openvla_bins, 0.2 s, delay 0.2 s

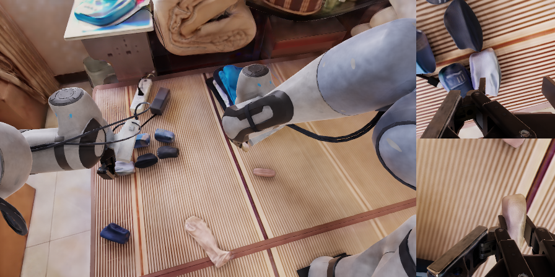R 133 18 861, 3 57 82, -82 48 -30, 25. L -308 95 765, -1 54 84, -3 84 -54, 71. Camera 794, 0 -56 -83

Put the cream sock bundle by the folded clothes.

150 122 134 129 127 127 0 132 111 141 129 124 122 208
